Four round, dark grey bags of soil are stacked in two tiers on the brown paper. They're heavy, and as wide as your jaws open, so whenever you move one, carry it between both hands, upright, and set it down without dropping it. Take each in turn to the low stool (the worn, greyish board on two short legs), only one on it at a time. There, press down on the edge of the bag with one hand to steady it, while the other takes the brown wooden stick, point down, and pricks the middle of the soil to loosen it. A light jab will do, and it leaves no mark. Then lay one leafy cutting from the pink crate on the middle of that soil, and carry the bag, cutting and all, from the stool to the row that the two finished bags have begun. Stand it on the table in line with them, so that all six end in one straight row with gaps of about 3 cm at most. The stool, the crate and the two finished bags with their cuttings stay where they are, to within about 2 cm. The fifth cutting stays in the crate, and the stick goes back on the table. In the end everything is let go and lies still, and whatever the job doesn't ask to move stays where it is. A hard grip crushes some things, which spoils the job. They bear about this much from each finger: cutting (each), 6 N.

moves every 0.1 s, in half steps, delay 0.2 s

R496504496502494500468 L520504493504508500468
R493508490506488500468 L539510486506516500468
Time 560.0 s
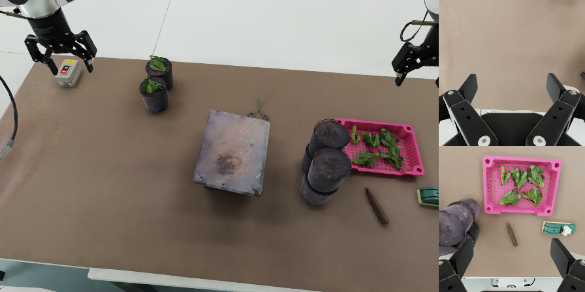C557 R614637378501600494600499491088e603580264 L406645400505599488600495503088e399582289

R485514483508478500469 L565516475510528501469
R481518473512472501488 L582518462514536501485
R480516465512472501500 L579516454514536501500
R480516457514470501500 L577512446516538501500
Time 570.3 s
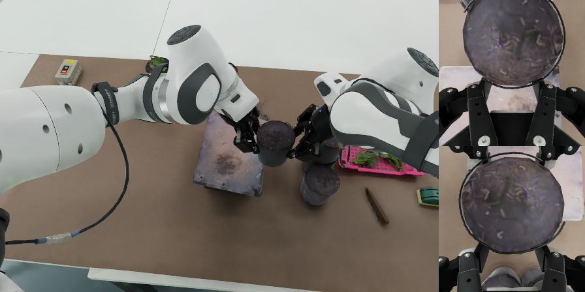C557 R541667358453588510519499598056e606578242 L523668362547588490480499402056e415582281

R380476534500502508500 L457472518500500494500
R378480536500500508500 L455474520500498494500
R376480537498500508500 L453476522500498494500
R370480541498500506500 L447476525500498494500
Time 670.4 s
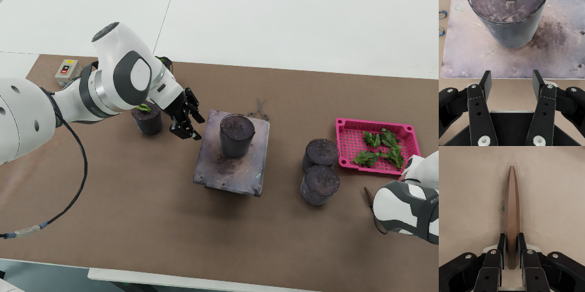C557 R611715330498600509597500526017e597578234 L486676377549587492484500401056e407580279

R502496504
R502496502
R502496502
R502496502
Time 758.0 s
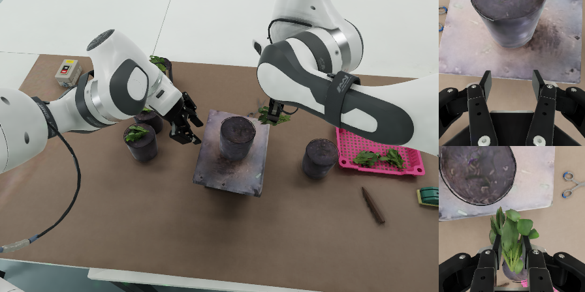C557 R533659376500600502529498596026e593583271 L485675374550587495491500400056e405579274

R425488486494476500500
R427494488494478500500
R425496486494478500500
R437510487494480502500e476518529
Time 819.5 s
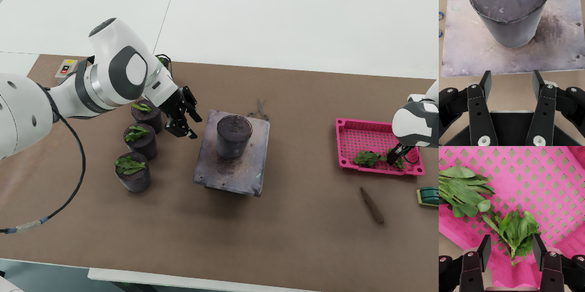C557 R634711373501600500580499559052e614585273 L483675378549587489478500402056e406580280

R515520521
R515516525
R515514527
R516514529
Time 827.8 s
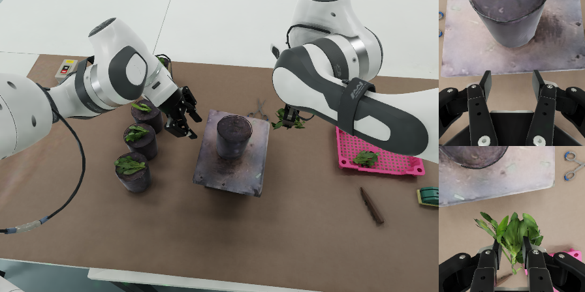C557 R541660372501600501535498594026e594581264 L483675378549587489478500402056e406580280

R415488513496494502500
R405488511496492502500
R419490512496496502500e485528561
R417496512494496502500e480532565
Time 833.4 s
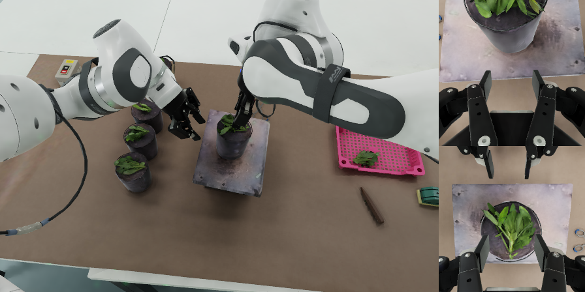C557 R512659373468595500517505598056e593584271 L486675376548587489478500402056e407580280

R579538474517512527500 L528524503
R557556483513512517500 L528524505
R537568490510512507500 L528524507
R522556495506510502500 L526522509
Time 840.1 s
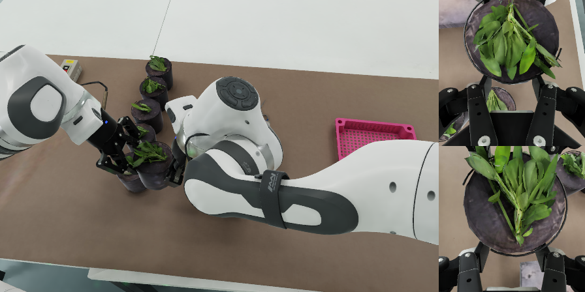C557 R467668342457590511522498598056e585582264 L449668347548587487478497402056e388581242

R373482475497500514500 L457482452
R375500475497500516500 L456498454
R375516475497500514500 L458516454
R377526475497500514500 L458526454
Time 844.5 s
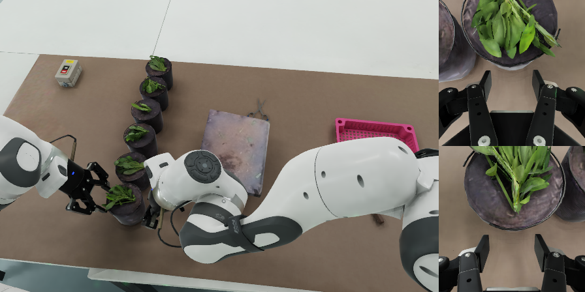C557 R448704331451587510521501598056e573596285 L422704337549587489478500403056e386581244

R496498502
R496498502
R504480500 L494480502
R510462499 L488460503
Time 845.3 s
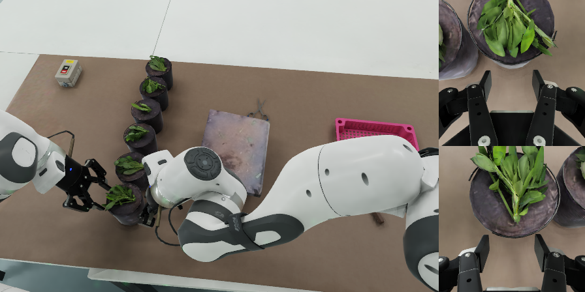C557 R447696331448585510522502598056e576594283 L420697338548587487477498403056e386582241

R573370480505498490500 L458362502
R573382476505498490500 L462368502
R567414478505498490500 L470394502
R561440481505498488500 L476418501
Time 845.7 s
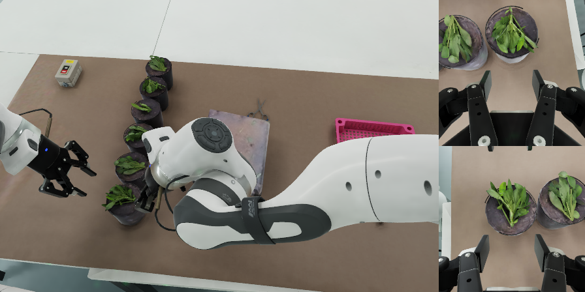C557 R450676332447585509522504597056e583587276 L415679339548587488478499402056e385585233

R549476485505498490500 L484452499
R539498486502498492500 L490478497
R531512488502498492500 L494492496
R527516487500498494500 L496496496
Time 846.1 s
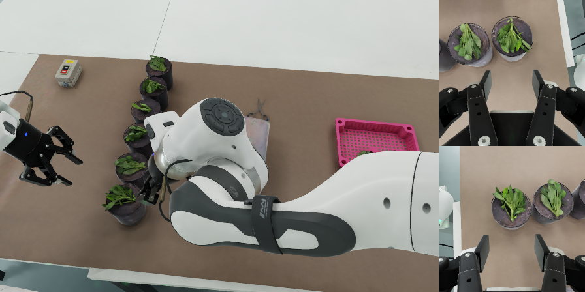C557 R455664330449585511523502597056e585582264 L411667340549587489478500402056e385586229

R525514489500498494500 L496496496
R523510489500498494500 L496496496
R521508491502498494500 L496496496
R514502493 L498496498
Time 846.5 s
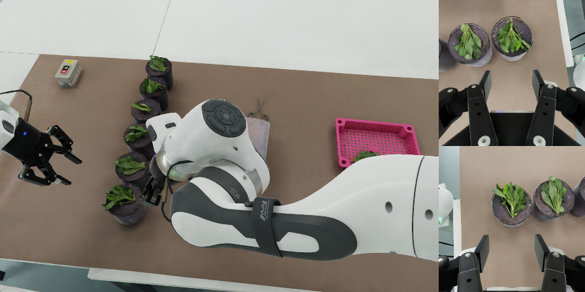C557 R456665330450586510522502597056e585582262 L411667340549587489479499402056e385586229

R510500495
R504498498
hold
hold
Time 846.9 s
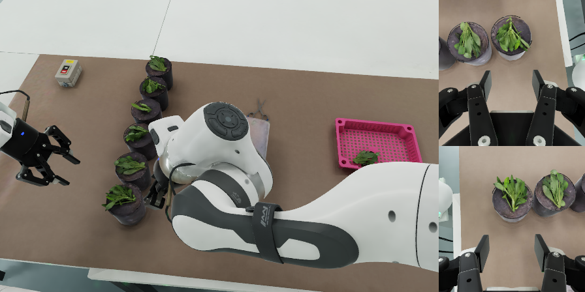C557 R459666329452587511522500598056e585581259 L410666340548587489479499402056e386586229

R496500502
R496500502
R496500502
R496500500
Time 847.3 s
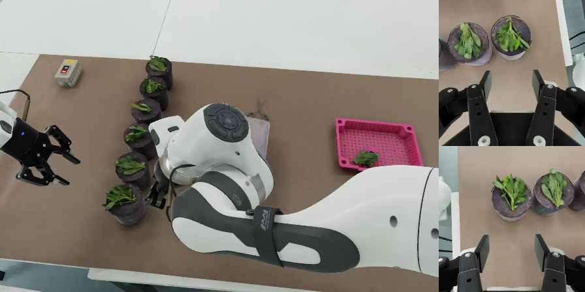C557 R459666329452587511522499598056e585581258 L411666340548587489478500402056e386586229

R496500500
R494500500
R494500500
R494500500
R494500500
R494500500
R494500500
R494498500
R496496500
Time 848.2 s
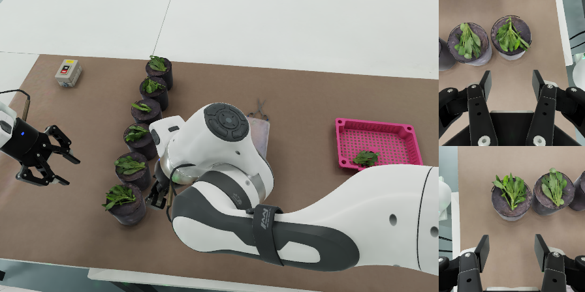C557 R459666329452587511522500598056e585581259 L411666340548587489478500402056e386586229

R496498500
hold
hold
hold
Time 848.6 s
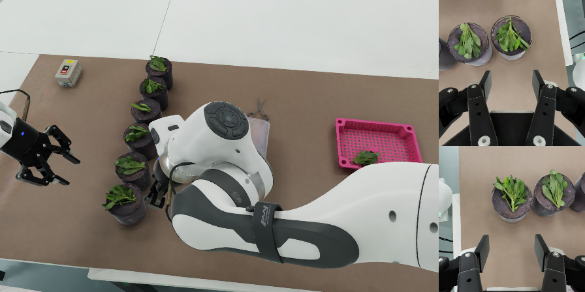C557 R459666329451587510522501598056e585581259 L411666340548587489478500402056e386586229

done
